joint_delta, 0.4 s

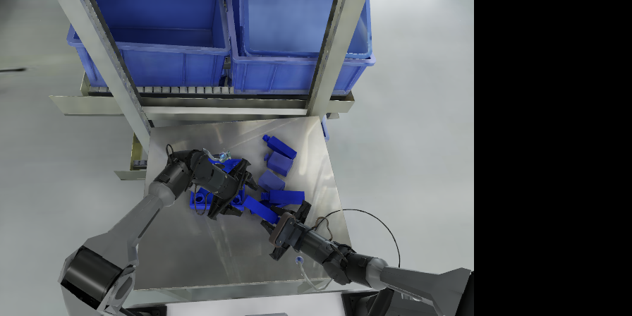R joints 51 78 -18 16 -28 -30, 238 -59 79, 66 58 -47, -74 60 -31, 30. L joints -31 100 -79 -32 63 -66, 276 9 129, -5 -53 -85, -74 58 -32, 62. Camera -7 32 849, 49 -1 -87, -6 -100 -2

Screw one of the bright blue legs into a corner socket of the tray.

R500503498493495500470 L485515520489468514499
